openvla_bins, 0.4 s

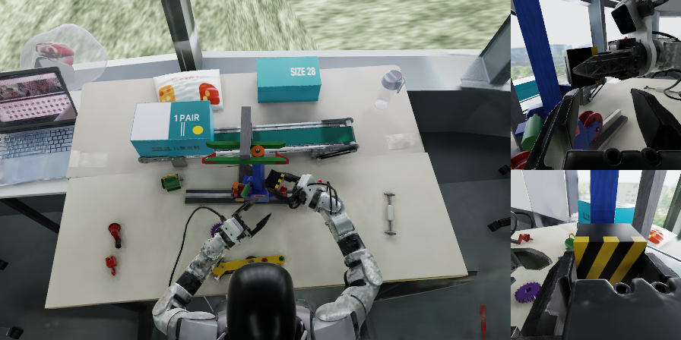R 49 35 993, -89 -39 22, 45 -81 38, 44. L 20 104 977, 76 -65 7, 65 73 -23, 46. Camera 1063, -2 -45 -90

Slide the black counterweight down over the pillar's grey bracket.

128 131 134 128 128 128 0 128 128 128 128 128 128 144
